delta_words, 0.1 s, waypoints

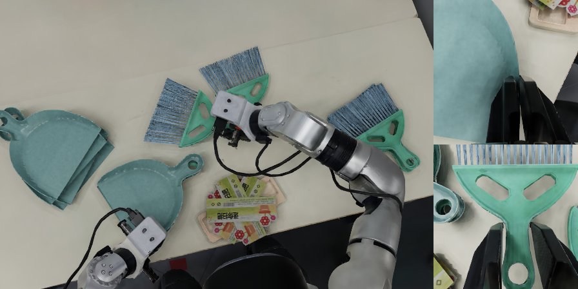R 9 868 282, -63 75 18, 30 2 95, 25. L -107 902 70, 50 74 45, 67 0 -74, 3. Camera 937, 0 96 27, 100 0 0

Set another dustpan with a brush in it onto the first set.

R left 23 near 15 ccw 19 close 17 L left 3 down 5 near 4 ccw 1 close 3
